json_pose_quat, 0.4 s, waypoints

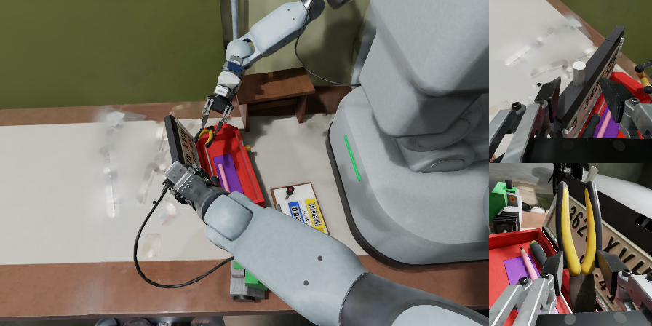R 456 -145 202, 43 84 -33, 90 -34 28, 39. L 530 43 274, 47 -70 -54, -69 -67 27, 46. Camera 379 439 911, -3 -54 -84, -100 8 -1
{"right": {"position": [0.456, -0.145, 0.202], "rotation": [0.225, -0.621, -0.527, -0.535], "gripper": 0.039}, "left": {"position": [0.530, 0.043, 0.274], "rotation": [0.291, 0.831, -0.281, 0.382], "gripper": 0.046}}

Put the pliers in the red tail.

{"right": {"position": [0.412, -0.097, 0.144], "rotation": [0.227, -0.592, -0.705, -0.317], "gripper": 0.000}}
